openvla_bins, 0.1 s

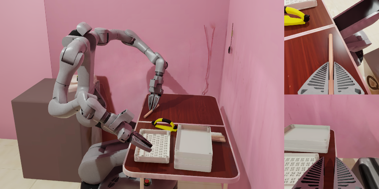R 32 253 1418, 81 57 13, -10 35 -93, 31. L 70 103 2121, -21 97 -9, -89 -16 43, 13. Camera 849, 0 -94 -34

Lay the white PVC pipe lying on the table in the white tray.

128 128 128 128 128 128 68 128 124 126 128 128 128 0
